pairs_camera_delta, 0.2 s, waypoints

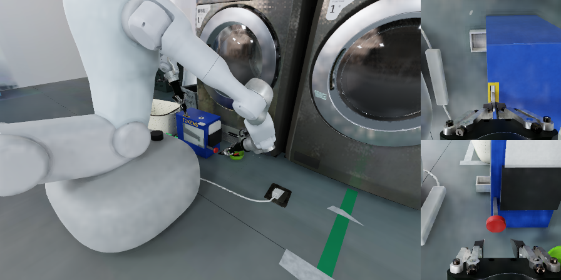R 66 69 1175, -63 25 74, 64 -38 67, 40. L -151 -170 1244, 32 92 21, 64 -38 67, 4. Camera 728, 0 -87 -49

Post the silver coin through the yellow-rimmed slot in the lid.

R: rotation rx=-0.1 ry=-0.1 rz=+0.0 grip=+1 | L: position x=+0 y=+6 z=+3 rotation rx=+0.0 ry=+0.1 rz=+0.0 grip=-4
